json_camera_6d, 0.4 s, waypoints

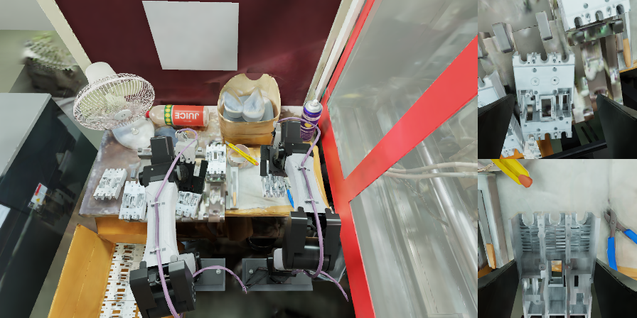R 118 49 894, -16 11 98, 99 5 16, 73. L -158 79 831, 21 0 98, 96 17 -21, 86. Camera 921, 2 -49 -87
{"right": {"position": [0.118, 0.049, 0.894], "rotation": [0.034, -0.992, 0.120, 0.986, 0.053, 0.158], "gripper": 0.073}, "left": {"position": [-0.158, 0.079, 0.831], "rotation": [0.165, -0.986, -0.033, 0.964, 0.168, -0.208], "gripper": 0.086}}

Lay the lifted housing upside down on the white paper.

{"right": {"position": [0.132, 0.078, 0.939], "rotation": [-0.019, -0.990, 0.141, 0.999, -0.013, 0.040], "gripper": 0.032}, "left": {"position": [-0.168, 0.093, 0.839], "rotation": [0.202, -0.979, -0.003, 0.973, 0.201, -0.111], "gripper": 0.087}}
